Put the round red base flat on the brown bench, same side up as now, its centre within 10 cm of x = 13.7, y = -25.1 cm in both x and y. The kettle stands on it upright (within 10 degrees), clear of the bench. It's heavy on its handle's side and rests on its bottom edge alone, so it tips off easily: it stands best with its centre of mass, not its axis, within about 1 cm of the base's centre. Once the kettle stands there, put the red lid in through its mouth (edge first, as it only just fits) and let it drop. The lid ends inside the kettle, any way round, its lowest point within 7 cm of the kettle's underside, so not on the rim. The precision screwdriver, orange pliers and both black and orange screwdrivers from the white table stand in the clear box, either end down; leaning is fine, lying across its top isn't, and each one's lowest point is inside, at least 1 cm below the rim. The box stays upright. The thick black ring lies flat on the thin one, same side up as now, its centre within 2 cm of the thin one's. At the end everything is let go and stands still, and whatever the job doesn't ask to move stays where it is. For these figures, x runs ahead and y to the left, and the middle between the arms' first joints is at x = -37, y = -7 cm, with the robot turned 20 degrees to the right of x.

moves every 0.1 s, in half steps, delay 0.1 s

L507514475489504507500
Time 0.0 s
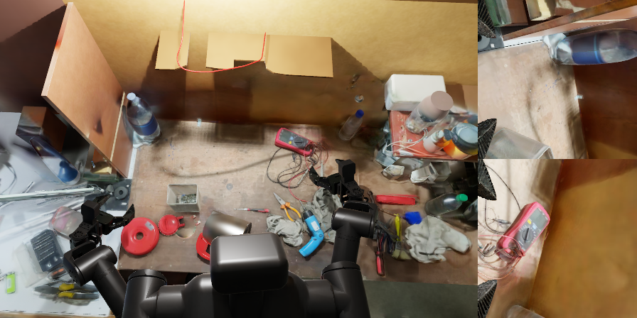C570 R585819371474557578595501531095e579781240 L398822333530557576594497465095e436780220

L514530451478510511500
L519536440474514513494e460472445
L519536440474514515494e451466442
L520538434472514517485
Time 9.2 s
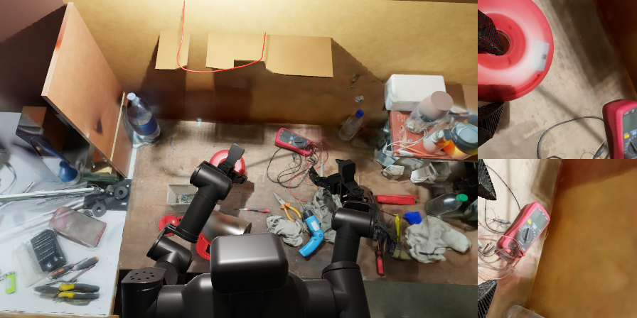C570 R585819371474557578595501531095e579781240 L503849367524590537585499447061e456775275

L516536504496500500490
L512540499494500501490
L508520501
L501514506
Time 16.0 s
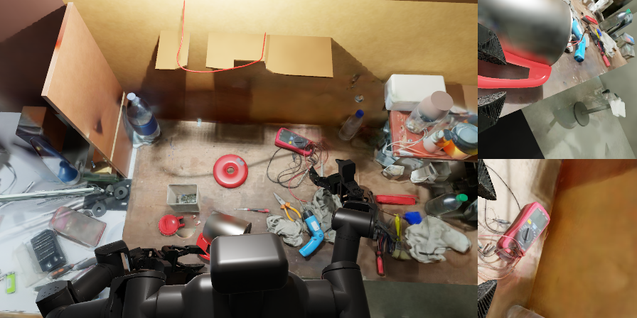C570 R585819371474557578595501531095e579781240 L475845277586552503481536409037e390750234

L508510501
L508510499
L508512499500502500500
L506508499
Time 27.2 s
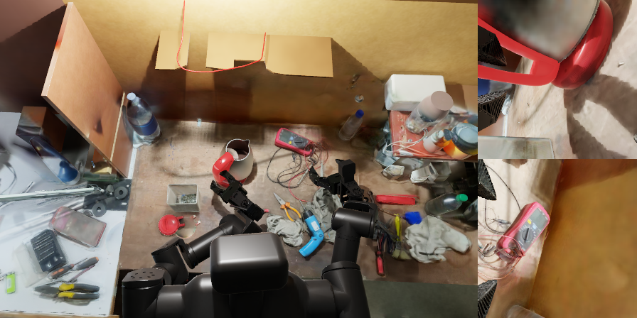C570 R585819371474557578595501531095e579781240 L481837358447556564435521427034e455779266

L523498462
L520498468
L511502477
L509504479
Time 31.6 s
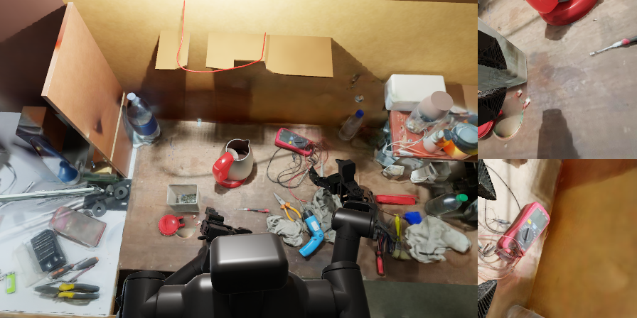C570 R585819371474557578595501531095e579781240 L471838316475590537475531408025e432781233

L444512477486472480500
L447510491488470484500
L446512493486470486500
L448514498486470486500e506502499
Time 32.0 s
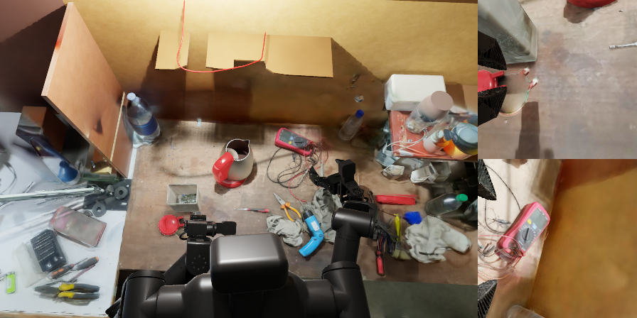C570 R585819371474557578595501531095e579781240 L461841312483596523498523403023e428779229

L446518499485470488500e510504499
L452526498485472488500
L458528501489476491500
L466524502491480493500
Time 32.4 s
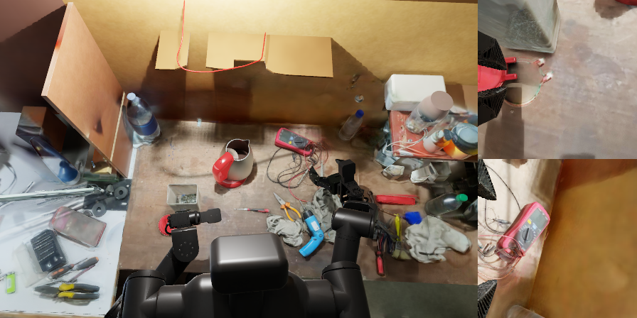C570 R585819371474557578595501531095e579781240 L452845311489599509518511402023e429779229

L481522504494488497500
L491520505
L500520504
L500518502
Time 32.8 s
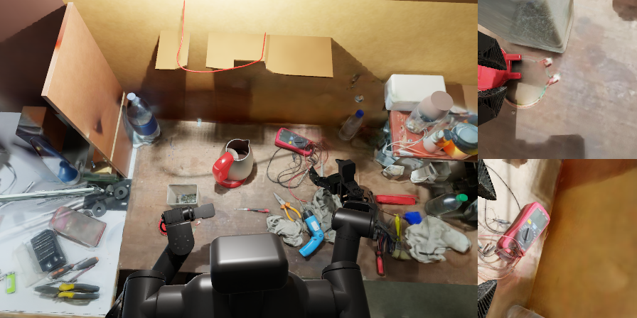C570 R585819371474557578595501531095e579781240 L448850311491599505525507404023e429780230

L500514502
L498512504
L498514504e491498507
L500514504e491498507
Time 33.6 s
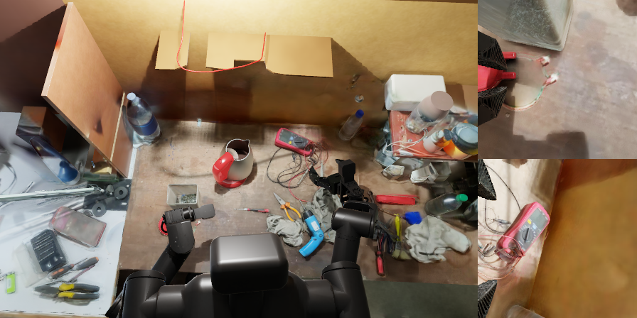C570 R585819371474557578595501531095e579781240 L448854311491599505525507404023e429780232

hold
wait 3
L500522500
L498542502500502498500
L500538498
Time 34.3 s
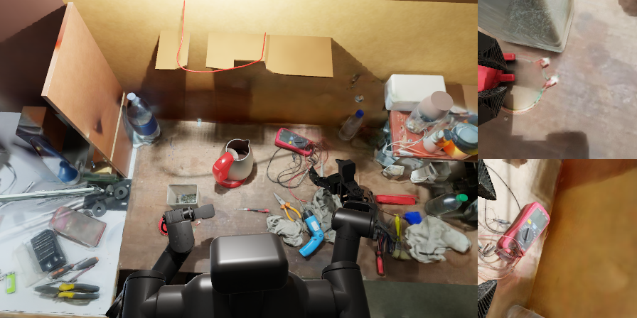C570 R585819371474557578595501531095e579781240 L448857312491599506525508404023e429780232

L498524500
L502512498500500500477
L502504500500500500477
L502500500500500500485
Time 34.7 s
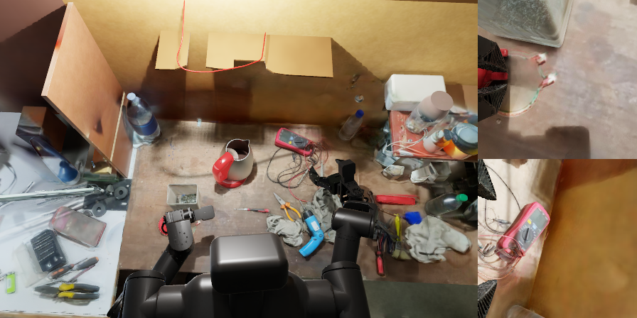C570 R585819371474557578595501531095e579781240 L448861312491599506525508403014e430780232

L502500498500500500491
L502500500500500500491
L502500498500500500491
L502452498
L502404498
L503432506
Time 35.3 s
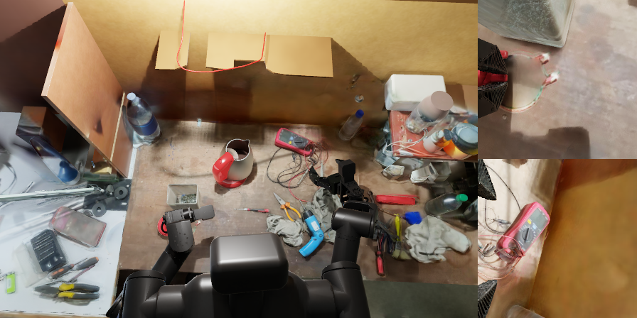C570 R585819371474557578595501531095e579781240 L448855311491599504525507403011e429780232

L503480506
hold
hold
L521484492505492489491
L542472485513482477491
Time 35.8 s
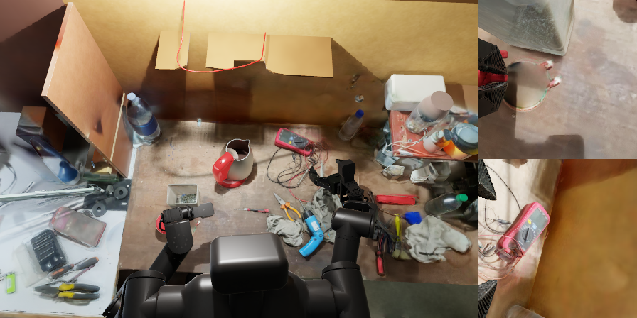C570 R585819371474557578595501531095e579781240 L448849312492600506526508404011e428779231

L551468480517478474491
L549468476515478474491
L548468474515476474491
L545468475517476474491
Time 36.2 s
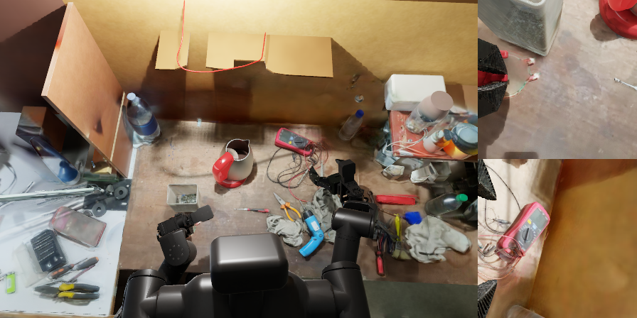C570 R585819371474557578595501531095e579781240 L458843309508598518542513410011e431778220

L549466478515478474491e516482437
L549464480515480474491e513478441
L553454492520484472491
L557448499520486472491
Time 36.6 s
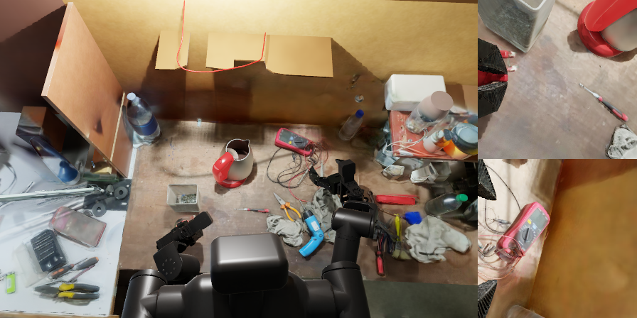C570 R585819371474557578595501531095e579781240 L469835306523591534558515420011e436775208

L558438517521490472491e517482464
L563430530523494473491e504488480
L557424547523502479491
L557424557523508481491
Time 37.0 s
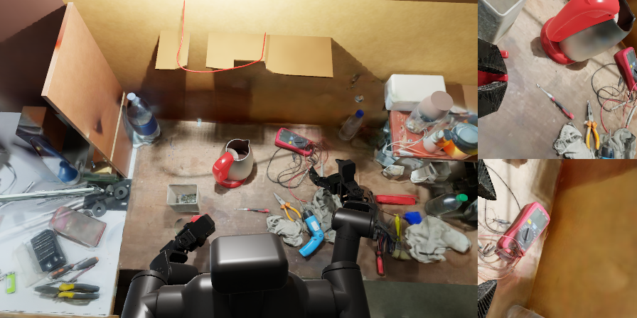C570 R585819371474557578595501531095e579781240 L481822311538579549565515426011e439772201

L554422573524512483491
L547424578524514485491e478528564
L541428580524512487491e471528575
L535434579521512491491
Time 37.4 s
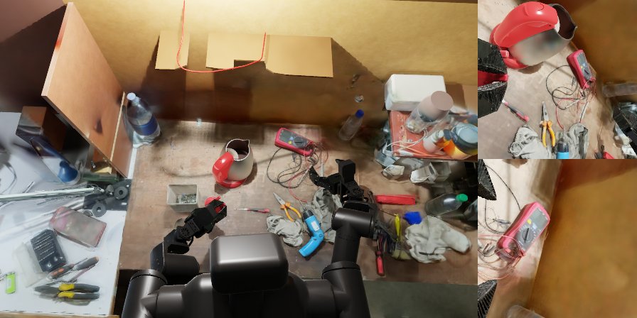C570 R585819371474557578595501531095e579781240 L493807324552564556561518423011e439776209

L535440573519510490491
L529444572518508488491
L524454565514504488491e493514560
L521460563514502488491e487510557
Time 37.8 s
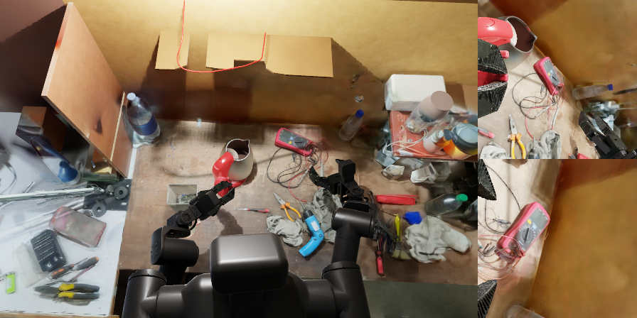C570 R585819371474557578595501531095e579781240 L500795338561552559557523421011e439780221

L519464561512500487491
L515468562510498485491
L514470566510494483491
L512474568508490481491e505504541
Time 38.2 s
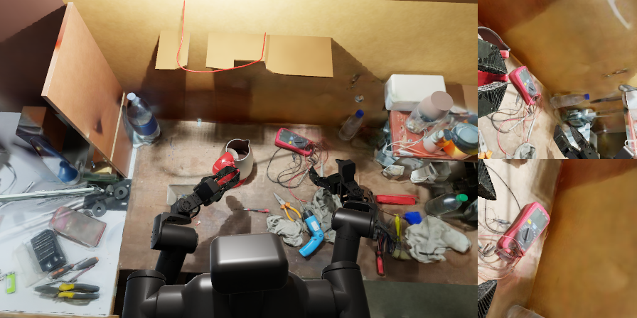C570 R585819371474557578595501531095e579781240 L505788350566541563560523423011e440782230

L510480568505486474491e504504537
L503486571503484474491
L503494571501482472491
L503496571501480472491e529504526
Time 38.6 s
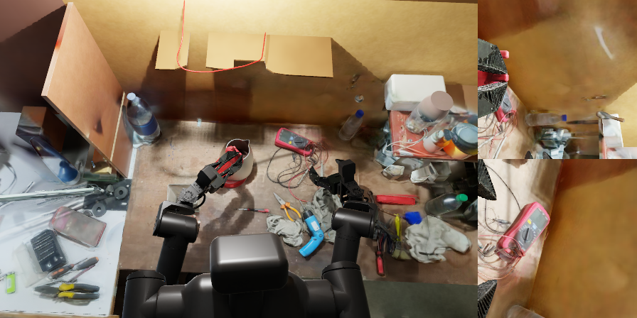C570 R585819371474557578595501531095e579781240 L507785364565526571571513430011e444783236

L501502542500488484491e493500521
L500514530501494490491
L502520534502492486491
L502526532500490486491
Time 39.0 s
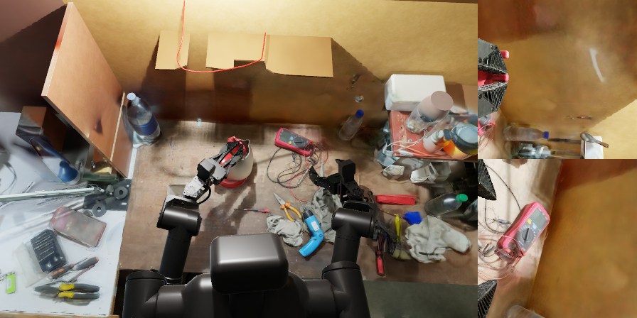C570 R585819371474557578595501531095e579781240 L507786373562517577578504437011e447784240

L500524518501494492491e472498515
L499524506e450496514
L498526500
L504516500
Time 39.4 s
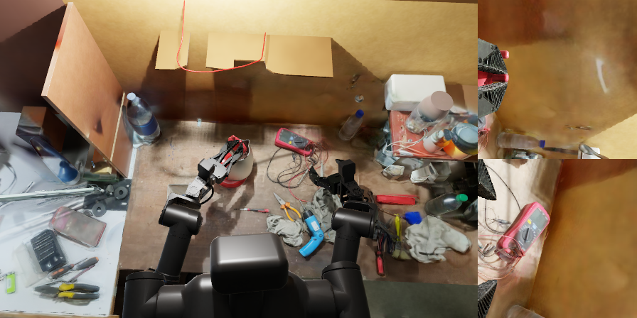C570 R585819371474557578595501531095e579781240 L507791377560514579580500440011e444783242

L502514502e468494512
L500512502e460494515
L500512500
L502512500
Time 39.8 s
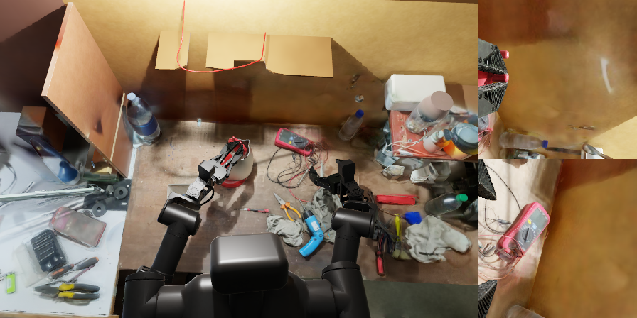C570 R585819371474557578595501531095e579781240 L507794377560514579580500440011e439782244

L500508500e476494511
Le476494511
hold
hold
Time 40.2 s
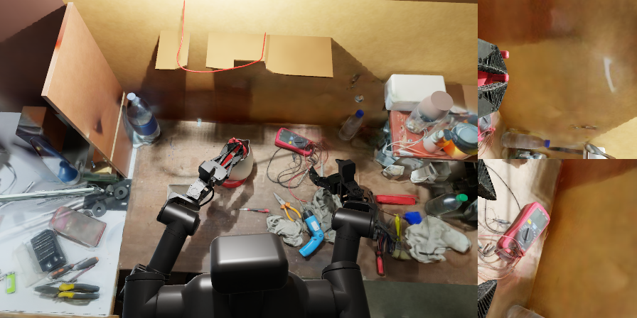C570 R585819371474557578595501531095e579781240 L507795376560514579580500440011e436782245

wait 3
L498504500
L498510500
L498510500
L498512498e479494508
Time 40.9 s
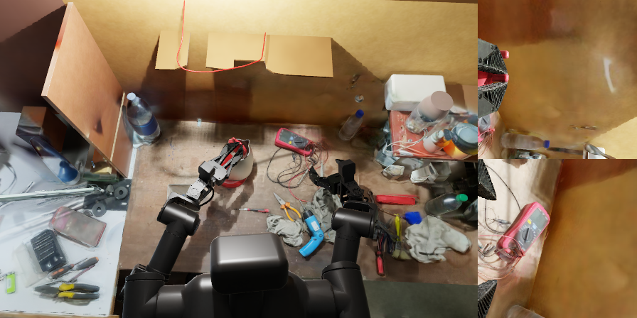C570 R585819371474557578595501531095e579781240 L507796377560513579580500440011e435782245

L500512498e475494509
L500510498
L502508498
L500510500
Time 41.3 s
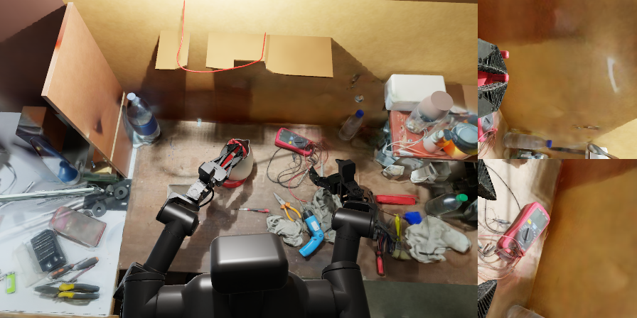C570 R585819371474557578595501531095e579781240 L507798376560513579580500440011e433781246

L500510500
L502508500e489496507
L502508500e487496508
L500508500
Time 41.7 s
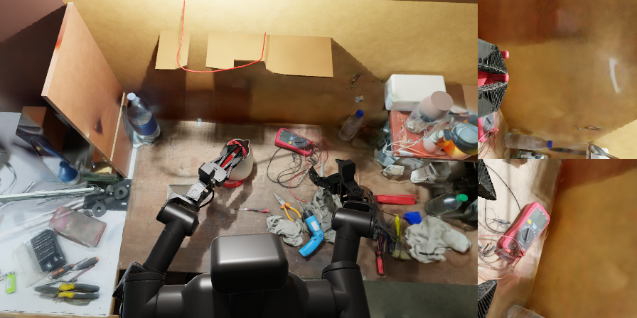C570 R585819371474557578595501531095e579781240 L507800377560513579580500440011e432781247

L500508498
L500510500
L500510500
L502510498
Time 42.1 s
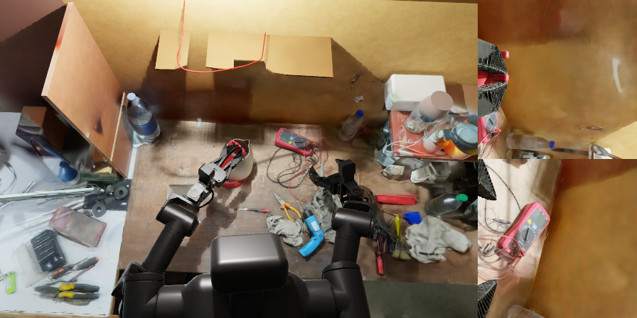C570 R585819371474557578595501531095e579781240 L506802377559514579580500440011e431780247

L504510498
L504508498e491496507
L502508500e489496509
L502510500
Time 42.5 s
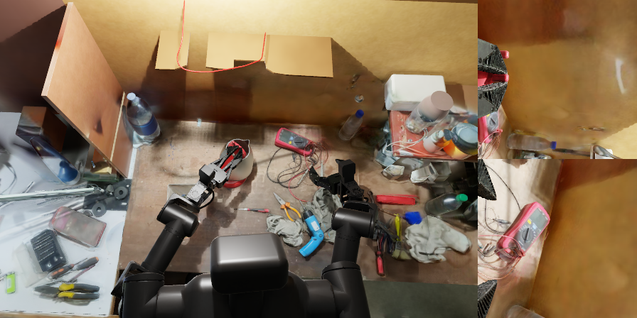C570 R585819371474557578595501531095e579781240 L507803377559513579580500440011e431780248

L502510498
L502504498
hold
hold
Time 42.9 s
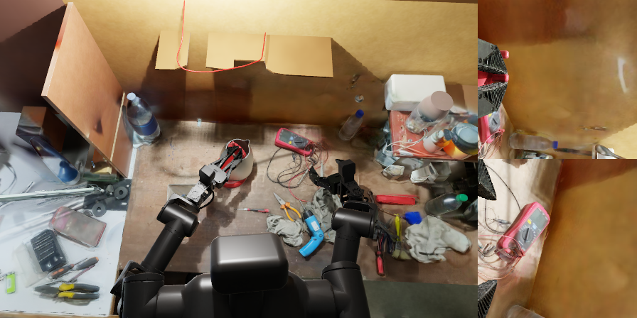C570 R585819371474557578595501531095e579781240 L507805377560514579580500440011e430780248

hold
L500500500500500500515
L500500500500500500515
L500500500500500500513
L500500498500500500506
L495488491
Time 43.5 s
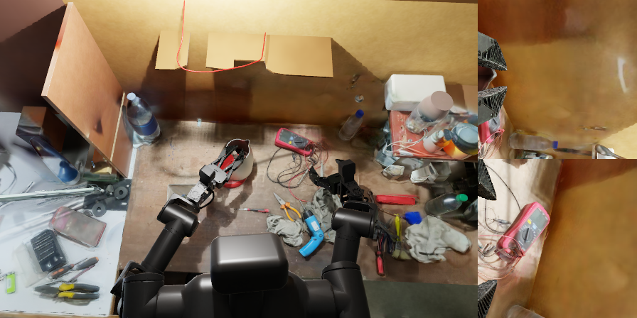C570 R585819371474557578595501531095e579781240 L507805377560514579580500440023e430780248

L490476485
L479458477
L474446469
L482464480
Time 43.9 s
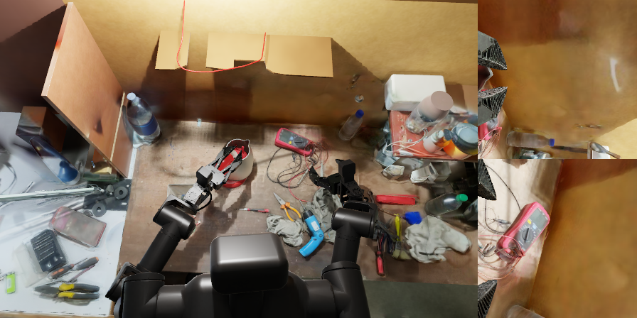C570 R585819371474557578595501531095e579781240 L504798373560514579580500440024e427779245

L495490493
L498504498
hold
hold
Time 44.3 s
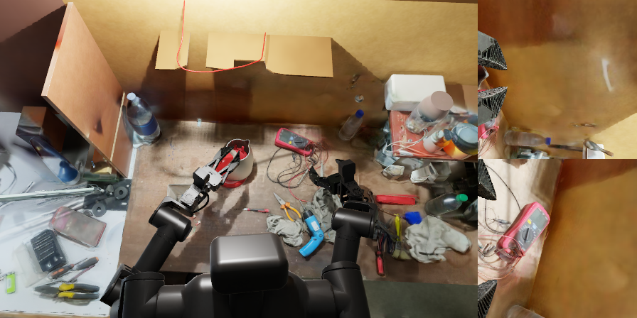C570 R585819371474557578595501531095e579781240 L503795371560513579580500440024e424778243

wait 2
L472510495492492499500
L445520487486484498500
L433524484486482498500
L436526482486482498500
L433526484486480498500
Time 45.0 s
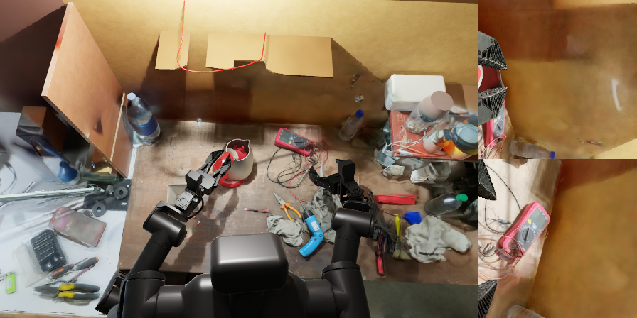C570 R585819371474557578595501531095e579781240 L493799369551520584586494449024e422777237

L435526484486480498500
L435526484486480498500e507498461
L433526484486480496500e511498461
L433524484484480496500
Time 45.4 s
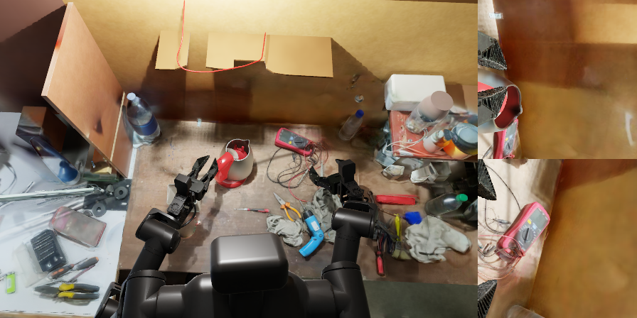C570 R585819371474557578595501531095e579781240 L479805366539528588592488463024e421776230

L433524484484480498500
L433520486486478498507
L433522486484476496507
L435522486482476496512
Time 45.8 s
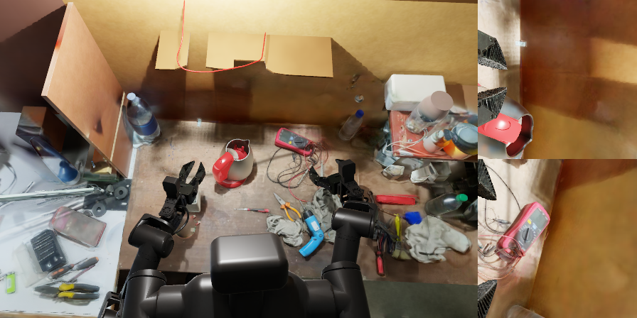C570 R585819371474557578595501531095e579781240 L465810363526538589596483480027e422776224

L433518488482476498509
L433518490482474498516e529510491
L433516490482472496512e532512498
L433516490480472496519
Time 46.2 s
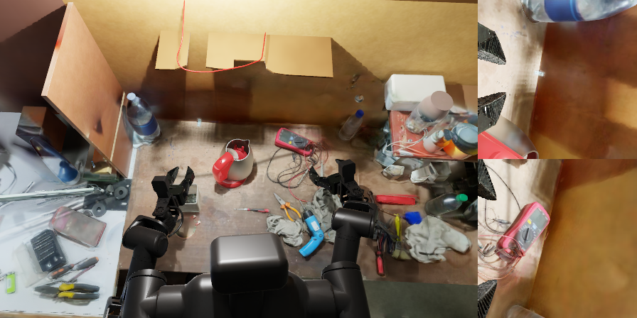C570 R585819371474557578595501531095e579781240 L450816359508552585598479503043e427777223

L431514492480472498514
L432512494484474498517
L434516492484474498512
L433524488484476498512
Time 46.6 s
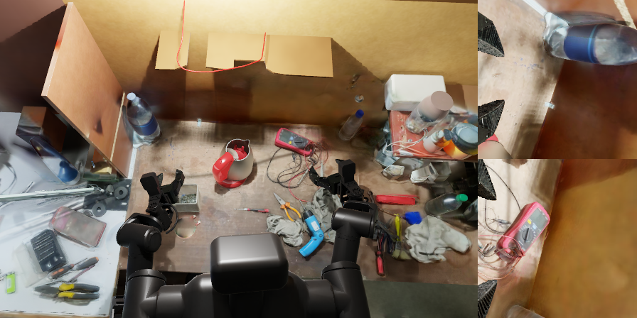C570 R585819371474557578595501531095e579781240 L437819357495562578595480523059e431779225

L437524490486478498508e490500519
L435528486484478498508e482498518
L433530486484480500505
L435530486486480500505
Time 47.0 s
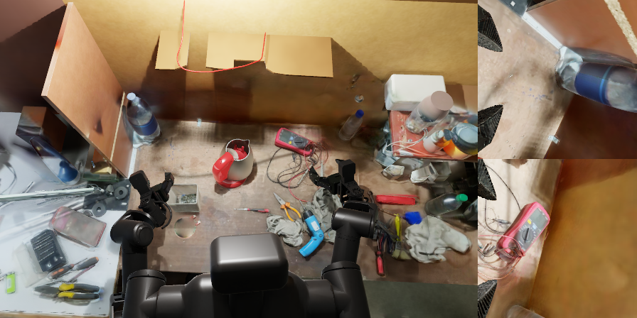C570 R585819371474557578595501531095e579781240 L424825353484571568590482540070e431780228

L439530487488480499500
L439532485488482499500e482496516
L439534485486482500500e474494515
L436534482486484502500
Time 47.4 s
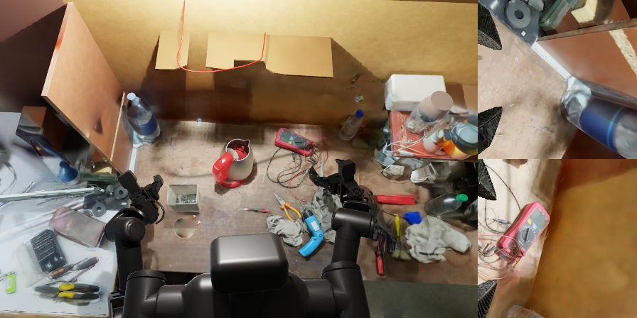C570 R585819371474557578595501531095e579781240 L412832350475578558583487553073e430780232

L441532485488484501500
L438534482488482501500
L441534485488484499500
L443536485488484499500e481494524
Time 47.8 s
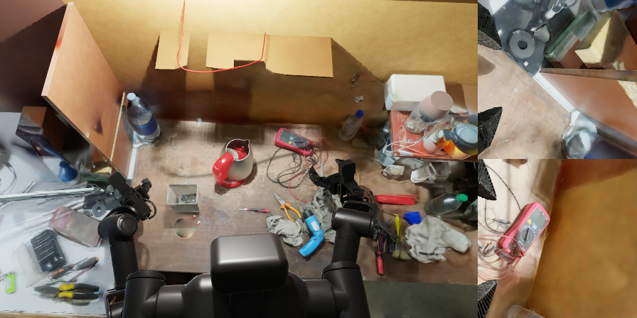C570 R585819371474557578595501531095e579781240 L399839346468582547577493564073e428779236

L439536487488484501500e477492525
L463522493494490501500
L474520499496492500500
L468528498494492499500
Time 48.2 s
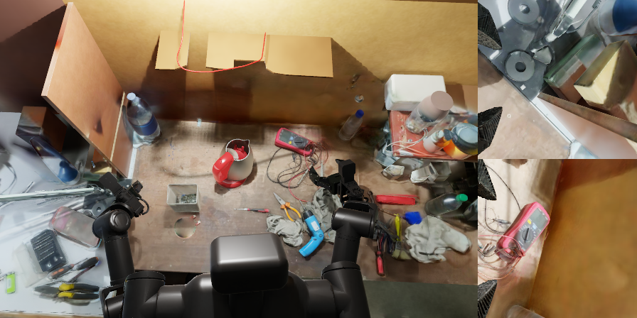C570 R585819371474557578595501531095e579781240 L390845343464585538570498571073e425779239

L466528498494492499500
L480512502
L489512507
L489518509
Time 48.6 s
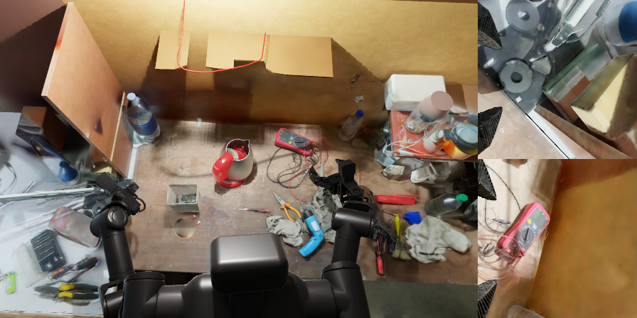C570 R585819371474557578595501531095e579781240 L385850343463587534568500574073e424778242

L489520507
L491514505
L493512505
L495512505
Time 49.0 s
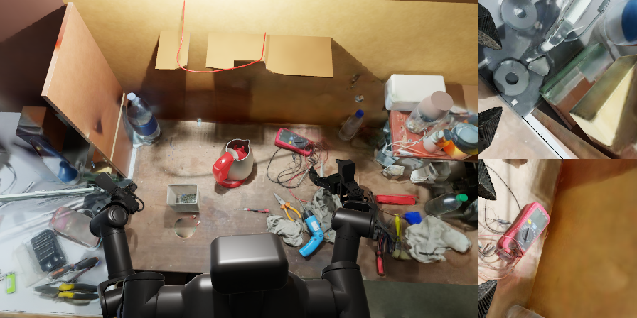C570 R585819371474557578595501531095e579781240 L383853344463587534567500574073e423778244

L495512505
L493510507e489494509
L495506505e489494509
L498504504
